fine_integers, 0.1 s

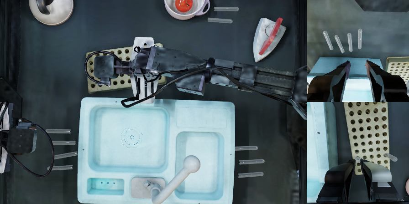R 99 40 98, 0 21 -98, 100 0 0, 9. L -54 299 131, -3 -37 -93, 100 0 -3, 25. Camera 3 1 875, 4 0 -100, 1 -100 0
9950,3958,9800,-21048,-21147,-2239,894,-5355,29921,13059,20223,20276,-4273,2497

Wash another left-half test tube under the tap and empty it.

10149,3872,9890,-20988,-21201,-2288,0,-4972,30033,10705,20519,20233,-3496,2544
